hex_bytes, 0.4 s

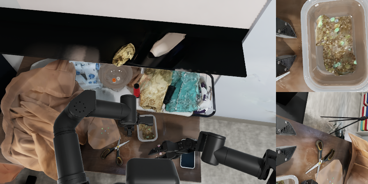R 95 1161 238, -70 70 -10, -14 1 99, 24. L -20 1269 405, 0 100 1, 1 1 -100, 40. Camera 1281, 2 89 46, 100 -2 0

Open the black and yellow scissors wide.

800800800800800800C5987181880980380088FA08
